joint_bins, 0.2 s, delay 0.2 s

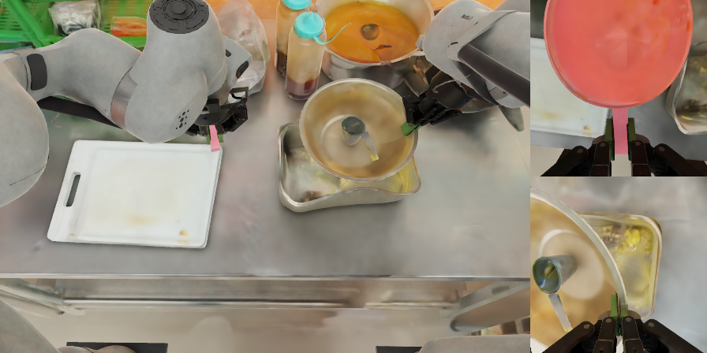R joints -5 0 1 -136 25 130 -29, 477 -275 167, -3 34 -94, 13 -93 -34, 4. L joints -38 -12 12 -143 9 137 -39, 430 109 216, 12 2 -99, 12 -99 0, 17. Camera 2 -10 924, 43 3 -90, 1 -100 -2

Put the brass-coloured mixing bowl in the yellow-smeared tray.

128 130 128 128 129 129 127 0 128 128 128 128 128 128 128 0
